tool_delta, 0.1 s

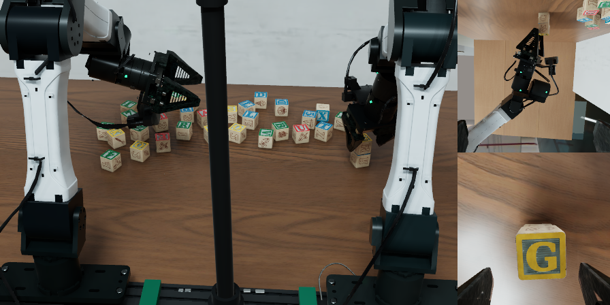R 277 631 998, -9 95 29, 95 0 31, 66. L -62 502 978, 96 29 -1, 0 2 100, 93. Camera 695, 0 55 84, 100 0 0

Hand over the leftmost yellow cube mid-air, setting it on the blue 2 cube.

R481503464499502500511 L500500500500500500501
